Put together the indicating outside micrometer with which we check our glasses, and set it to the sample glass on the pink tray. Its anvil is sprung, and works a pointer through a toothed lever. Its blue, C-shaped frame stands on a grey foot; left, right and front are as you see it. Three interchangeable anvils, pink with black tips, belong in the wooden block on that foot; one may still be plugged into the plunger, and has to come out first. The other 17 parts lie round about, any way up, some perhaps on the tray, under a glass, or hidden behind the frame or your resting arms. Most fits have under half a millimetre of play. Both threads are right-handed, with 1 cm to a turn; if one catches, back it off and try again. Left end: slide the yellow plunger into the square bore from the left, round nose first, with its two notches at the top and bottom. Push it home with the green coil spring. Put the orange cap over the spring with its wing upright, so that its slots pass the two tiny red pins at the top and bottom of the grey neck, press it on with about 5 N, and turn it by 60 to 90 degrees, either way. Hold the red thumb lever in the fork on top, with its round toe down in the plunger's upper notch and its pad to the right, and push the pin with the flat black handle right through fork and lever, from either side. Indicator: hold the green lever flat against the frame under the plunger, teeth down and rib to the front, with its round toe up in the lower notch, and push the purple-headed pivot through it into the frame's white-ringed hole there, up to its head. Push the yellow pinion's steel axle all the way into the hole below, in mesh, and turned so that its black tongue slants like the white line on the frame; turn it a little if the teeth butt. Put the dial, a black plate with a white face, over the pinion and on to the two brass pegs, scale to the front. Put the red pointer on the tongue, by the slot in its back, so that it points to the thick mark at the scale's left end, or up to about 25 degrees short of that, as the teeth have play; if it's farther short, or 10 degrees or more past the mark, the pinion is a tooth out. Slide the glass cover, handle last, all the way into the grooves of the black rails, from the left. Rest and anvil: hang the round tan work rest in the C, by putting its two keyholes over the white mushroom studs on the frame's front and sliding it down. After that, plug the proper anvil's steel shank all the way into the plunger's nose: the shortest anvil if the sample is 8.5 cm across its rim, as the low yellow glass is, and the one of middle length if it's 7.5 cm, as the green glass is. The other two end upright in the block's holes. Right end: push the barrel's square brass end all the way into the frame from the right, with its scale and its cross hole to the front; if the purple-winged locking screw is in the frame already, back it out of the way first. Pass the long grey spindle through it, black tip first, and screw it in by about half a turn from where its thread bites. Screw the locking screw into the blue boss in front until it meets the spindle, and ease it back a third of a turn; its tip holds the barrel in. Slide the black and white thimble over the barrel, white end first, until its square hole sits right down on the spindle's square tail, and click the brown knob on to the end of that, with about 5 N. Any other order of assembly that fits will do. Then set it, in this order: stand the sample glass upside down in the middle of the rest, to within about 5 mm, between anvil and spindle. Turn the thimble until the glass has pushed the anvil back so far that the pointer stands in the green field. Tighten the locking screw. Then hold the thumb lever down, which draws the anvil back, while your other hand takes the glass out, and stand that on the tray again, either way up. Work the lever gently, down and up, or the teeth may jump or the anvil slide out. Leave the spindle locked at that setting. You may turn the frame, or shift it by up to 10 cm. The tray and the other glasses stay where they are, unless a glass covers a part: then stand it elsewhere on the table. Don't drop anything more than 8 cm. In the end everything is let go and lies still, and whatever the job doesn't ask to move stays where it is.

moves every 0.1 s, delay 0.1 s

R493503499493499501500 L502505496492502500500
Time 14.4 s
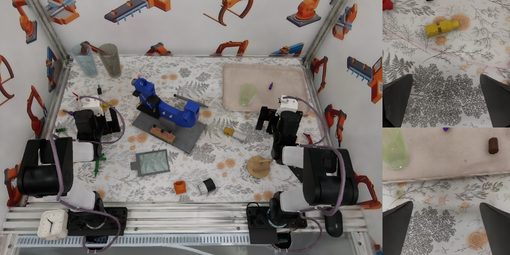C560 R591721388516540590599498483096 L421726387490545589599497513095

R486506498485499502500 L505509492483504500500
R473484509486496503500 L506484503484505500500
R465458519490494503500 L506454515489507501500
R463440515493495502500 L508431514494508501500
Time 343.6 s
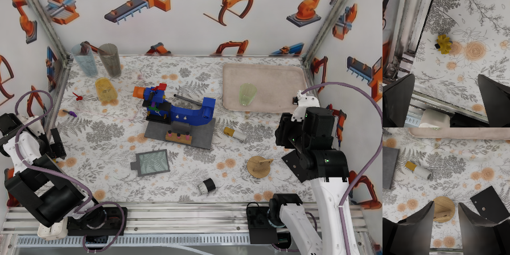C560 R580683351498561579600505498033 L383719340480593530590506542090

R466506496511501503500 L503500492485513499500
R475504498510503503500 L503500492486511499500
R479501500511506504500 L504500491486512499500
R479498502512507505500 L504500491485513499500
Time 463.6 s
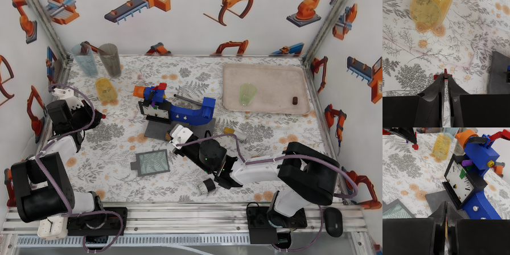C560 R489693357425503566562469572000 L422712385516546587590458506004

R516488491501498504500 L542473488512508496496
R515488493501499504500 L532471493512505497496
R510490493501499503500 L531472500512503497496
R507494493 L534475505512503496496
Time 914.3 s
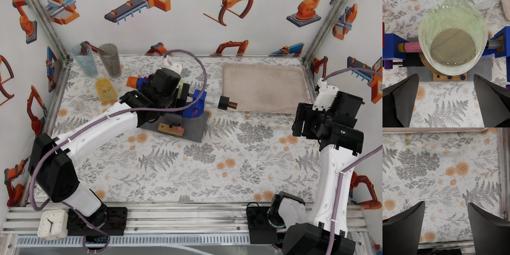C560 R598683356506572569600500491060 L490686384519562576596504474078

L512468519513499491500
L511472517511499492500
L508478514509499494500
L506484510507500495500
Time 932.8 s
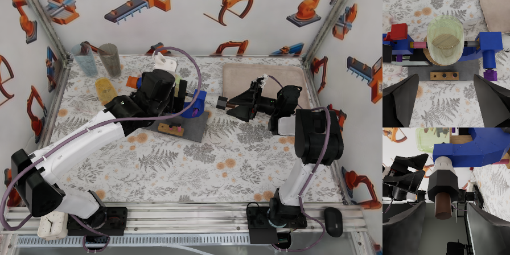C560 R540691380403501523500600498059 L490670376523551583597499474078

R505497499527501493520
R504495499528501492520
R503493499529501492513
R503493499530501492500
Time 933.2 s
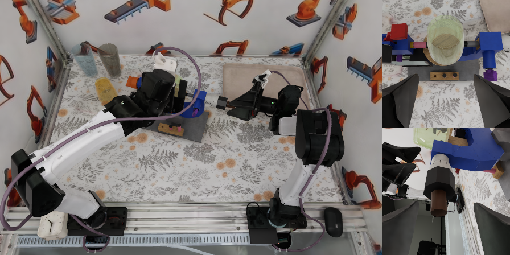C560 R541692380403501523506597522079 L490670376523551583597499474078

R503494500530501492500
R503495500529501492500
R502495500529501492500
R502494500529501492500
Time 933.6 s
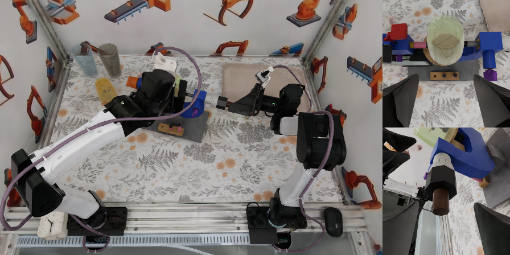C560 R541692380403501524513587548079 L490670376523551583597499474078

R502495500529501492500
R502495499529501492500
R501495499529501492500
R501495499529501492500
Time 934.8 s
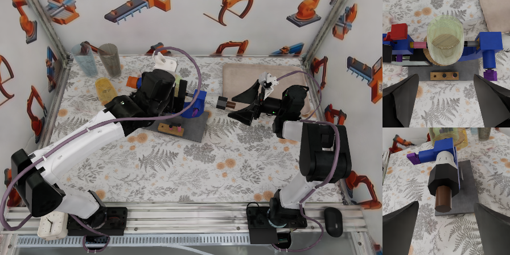C560 R542691381403501525525518595079 L490670376523551583597499474078

R498494500529502492500
R497494500529502492500
R498495501529502492500
R498494502529502492500
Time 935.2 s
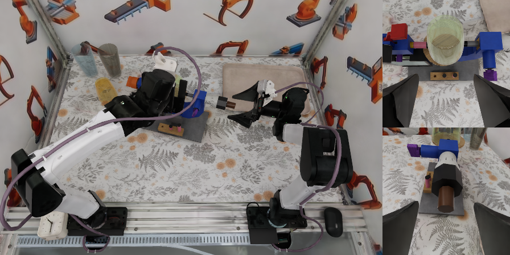C560 R542691381403501525524489596079 L490670376523551583597499474078

R499494503529503492500
R498494502529503492500
R498494502529503492500
R499494502529503492500
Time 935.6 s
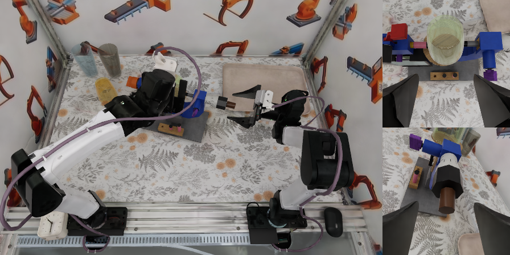C560 R542690381403501525523461589079 L490670376523551583597499474078

R499494502529503492500
R499494502529503492500
R499494502529503492500
R499494502530503492500
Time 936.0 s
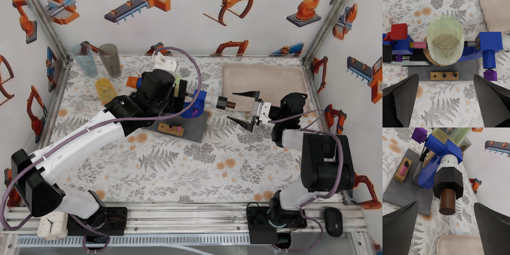C560 R542690381403501525519437575079 L490670376523551583597499474078

R499493502530503492500
R499492502531503492500
R499490502532503492500
R499489502533503492500
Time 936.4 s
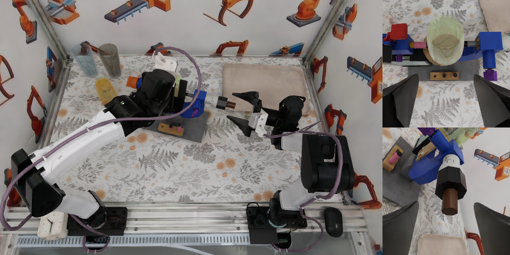C560 R542691381403501526514417555079 L490670376523551583597499474078

R499489502533502492500
R499489502533502492500
R499493502532502492500
R498498501530502492500
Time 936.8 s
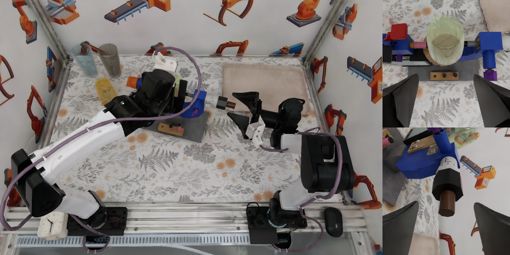C560 R542689381403500526508405532079 L490670376523551583597499474078

R498500501522502495500
R499500502513502497500
R499499503508503498500
R499497504505503499500
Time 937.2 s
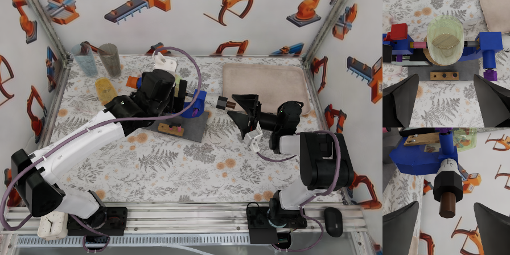C560 R541689380403500525504401513079 L490670376523551583597499474078

R499498503503503499500
R500498503502502499500
R500499502
hold
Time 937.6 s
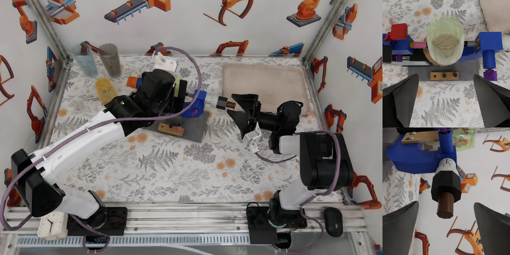C560 R541688381403499526503400509079 L490670376523551583597499474078

hold
hold
hold
R500498500
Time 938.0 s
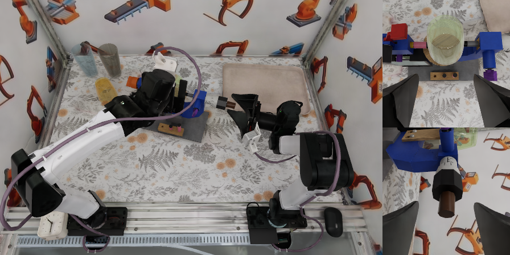C560 R541689381404500527503400509079 L490670376523551583597499474078

hold
hold
hold
R500498500
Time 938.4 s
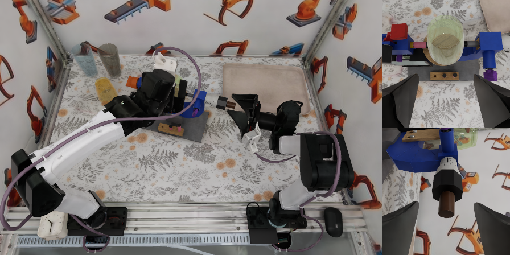C560 R541689381404500527503401510079 L490670376523551583597499474078

R498497506502504500478
R497496512504509500478
R493497510503507500486
R492497506503504500500
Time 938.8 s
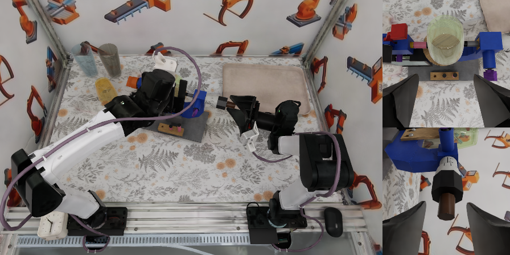C560 R540689382405500530503401510058 L490670376523551583597499474078

R492497502502501500500
R495498501
R495498502502499500500
R495498503
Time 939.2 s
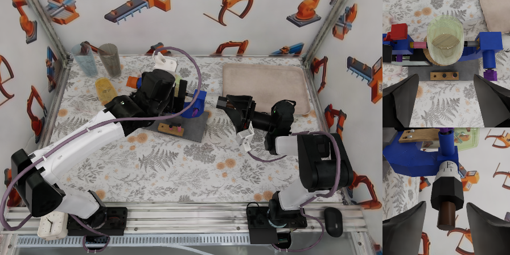C560 R537689382405500530503401510057 L490670376523551583597499474078

R492497504502498500500
R491497506502498500500
R492498507
R496501507
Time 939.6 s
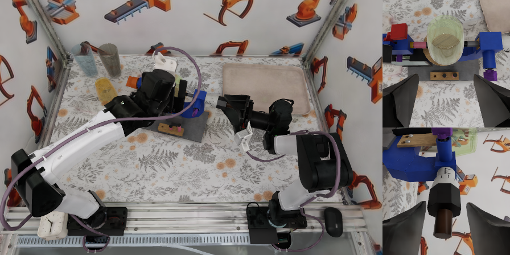C560 R535687382404500528503400508057 L490670376523551583597499474078

R498504506
R500504507
R500504507
R500504506
R500504506
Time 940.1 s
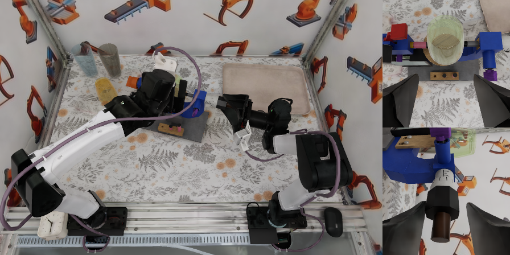C560 R534687382404499527503400508057 L490670376523551583597499474078

R500503505
R500501503
hold
hold
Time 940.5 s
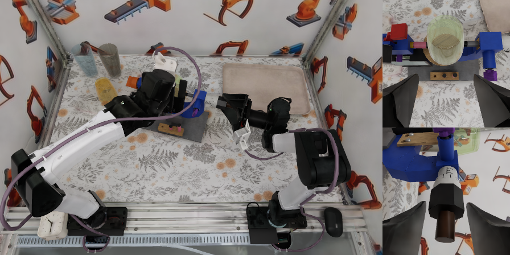C560 R534689384404500528503400509057 L490670376523551583597499474078

hold
hold
R500498500
hold
R500498500
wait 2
R500500500501499500460
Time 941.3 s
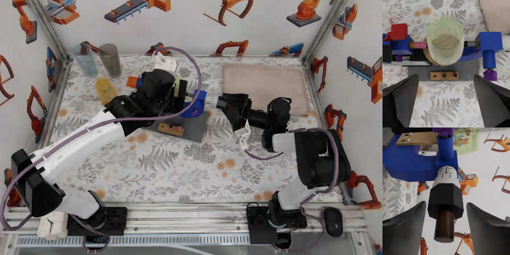C560 R534688384404500528503400508057 L490670376523551583597499474078

R500500500500499500460
R500500500500499500460
R500499499500499500460
R500499499500499500460
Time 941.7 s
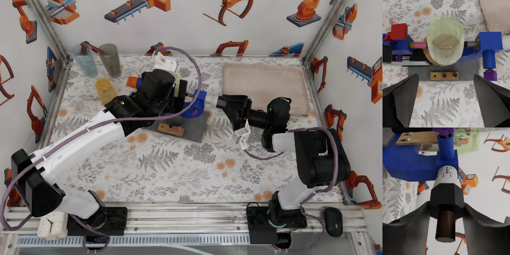C560 R534689384404500528503400508043 L490670376523551583597499474078

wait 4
R500499500478500506490
R500499500456500512490
R499499500437500517490
R498500499426500520490
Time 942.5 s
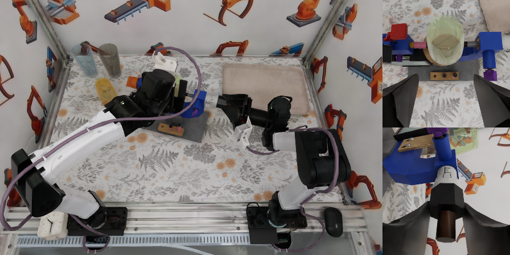C560 R534689384404500527508404527043 L490670376523551583597499474078

R499500499421501521490
R498500499418501522490
R498500499417502522490
R498500499416501522490
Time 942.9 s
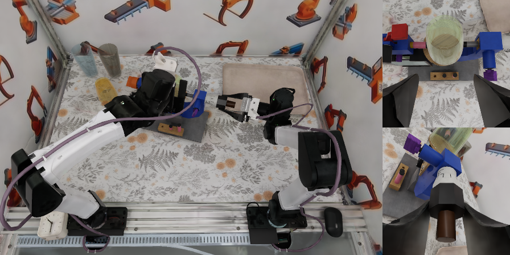C560 R534689384403501525521449583043 L490670376523551583597499474078

R498500499417501522490
R498500499417501522490
R499500499439502515490
R499499499461502510490
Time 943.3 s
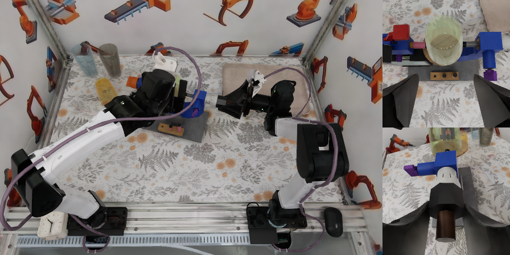C560 R533690383403502524524524594043 L490670376523551583597499474078

R499499500479502505490
R499500500487502503490
R499500501492501502490
R499500501494501502490
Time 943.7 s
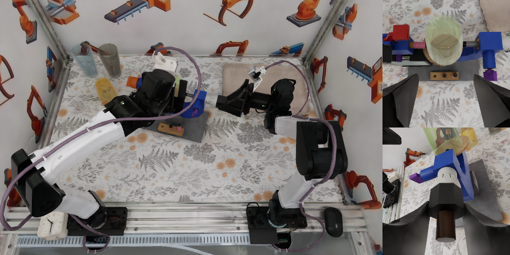C560 R533689383403502524523545586043 L490670376523551583597499474078

R499500501496501501490
hold
hold
hold
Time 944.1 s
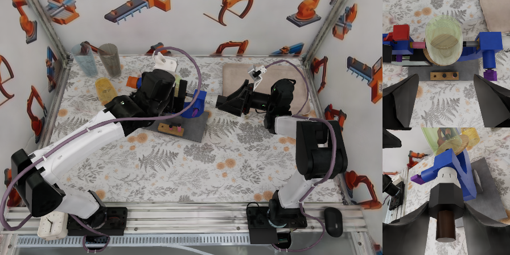C560 R533689383403502525522550584043 L490670376523551583597499474078

R499500501480501505490
R499500501460500511490
R499500501443500515490
R499500500435500518490
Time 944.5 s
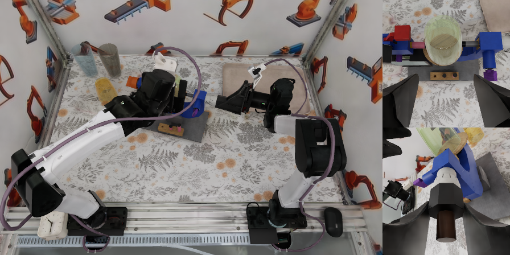C560 R533690383403502524519568571043 L490670376523551583597499474078

R499498500432500519490
R499498500430500519490
R499498500429500519490
R499498500428500519490
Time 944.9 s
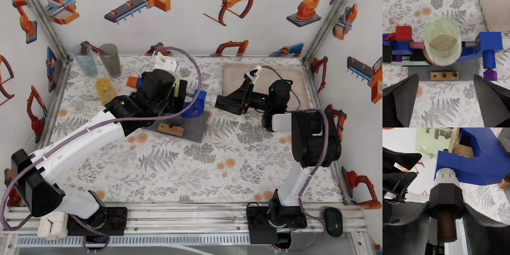C560 R532689383403501523504599512043 L490670376523551583597499474078

R500499500448501514490
R500499500468502509490
R500500500485502505490
R499501500493502503490
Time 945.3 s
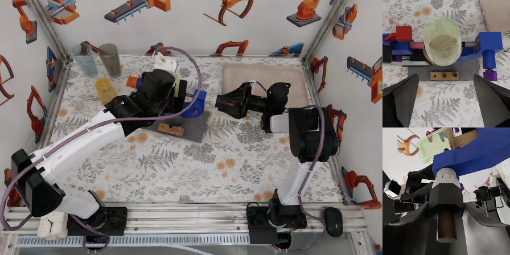C560 R532688382402500521493593464043 L490670376523551583597499474078

R499501500496503502490
R500501500498503501490
hold
hold
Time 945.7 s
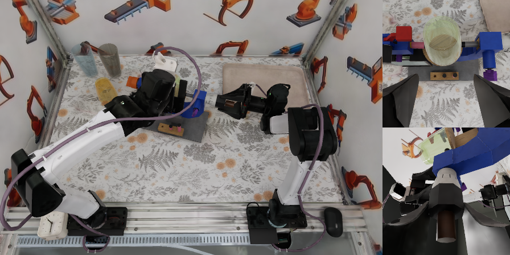C560 R532688382402500522490591459043 L490670376523551583597499474078

hold
hold
hold
hold
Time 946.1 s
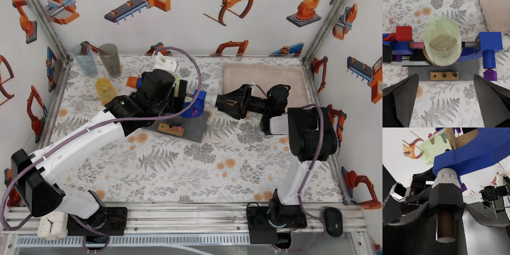C560 R532688383403499523490591459043 L490670376523551583597499474078

hold
R499501500500500500517
R499501500500500500517
R499501500500500500516
R501501497
R501501496
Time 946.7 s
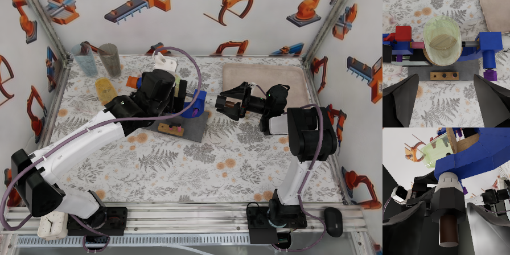C560 R532688384403499526489591459059 L490670376523551583597499474078

R501501495
R501501495
R501501496
R501501496
R501501497
R501501498
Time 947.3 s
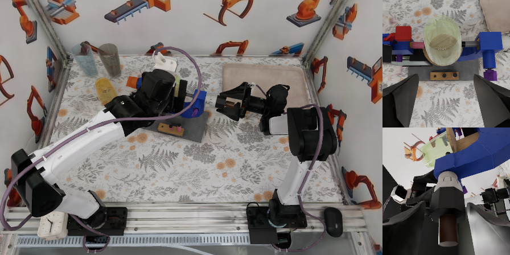C560 R532688383403499524489591459059 L490670376523551583597499474078

hold
hold
L493498495498501502500
L487495490496502504500
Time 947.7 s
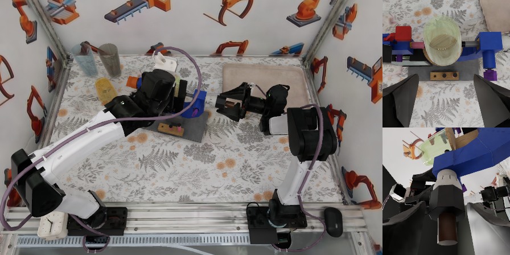C560 R532688383403499523490591459059 L490670376523551583597499474078

L479484491497504503460
L473472493499505501460
L463468499502504499460
L457469503503503498461
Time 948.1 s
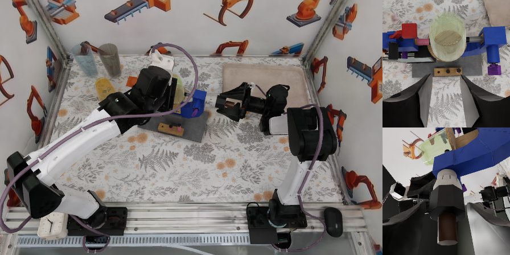C560 R532688382403499523490591460059 L486667376523553581596500473036

L461477503502503499467
L468485503501503500490
L476490501500504500500
L479492500500503500500
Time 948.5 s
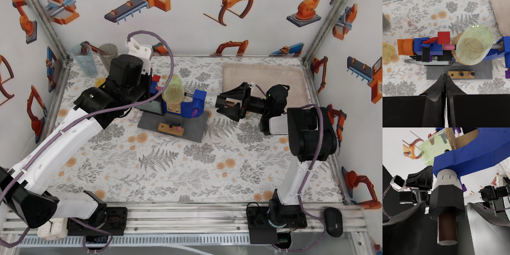C560 R532688382403499523490591460059 L473661379522551583597499475000

L481491498
L484491497
L487491496
L488492496501502500500
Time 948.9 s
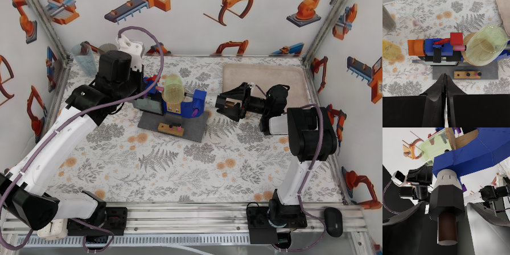C560 R532688383403499523490591459059 L467661381522551583597498475000

L489492496
L488492496
L487491496
L490491495
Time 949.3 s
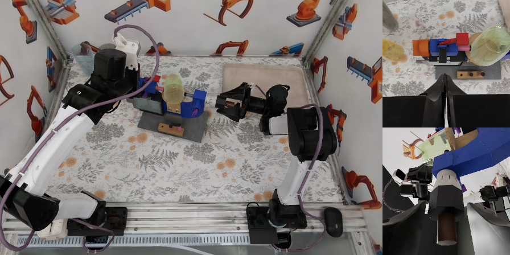C560 R532688383403499523490591459059 L465661382522552583597499476000

L493491494
L496492494
L496492494
L496491494
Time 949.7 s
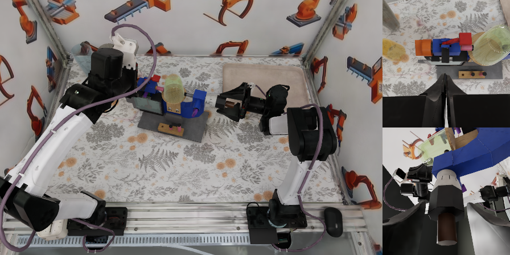C560 R532688383403499523490591459059 L464661382522552583597499475000

L495491494
L496492495
L498494497
L500497499
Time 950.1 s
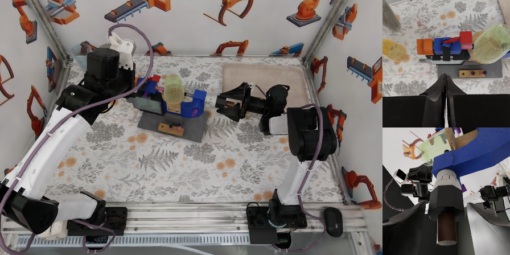C560 R532688383403499523490591459059 L463659381523551583597499474000

hold
hold
hold
hold
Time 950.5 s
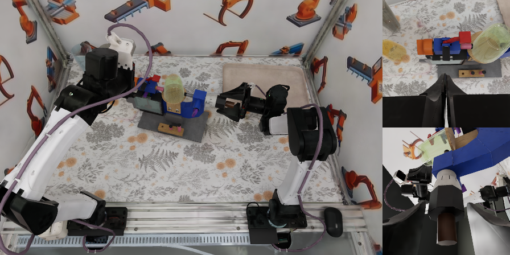C560 R532688383403499523490591459059 L463658381524551583596499473000

R502500498
R503499497500499500500
R508499495
R512499494501498500500
R519498492
R522497490501497500500
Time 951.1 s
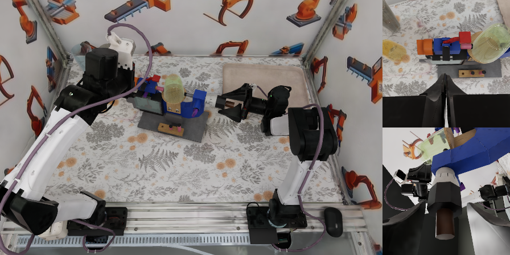C560 R534689382403499523490591459059 L463658381524551583596499473000

R520497492500499500500
R517497495500500500500
R517505496500501496500
R519512495500501492500
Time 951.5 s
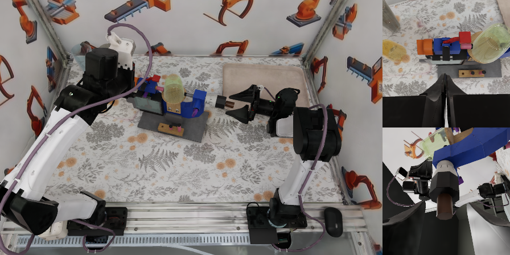C560 R540690381403500524490591460059 L463658381524551583596499473000

R527503490504503489485
R532488484510503488485
R524483486510501491491
R523475474512501491500
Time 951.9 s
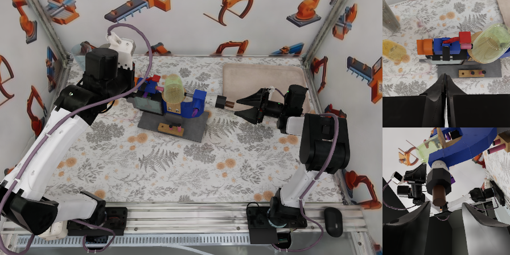C560 R549692381405508531497593464044 L463658381524551583596499473000

R523471460511500492500
R521457447514501492500
R517446439517501492500
R508454447513500495500
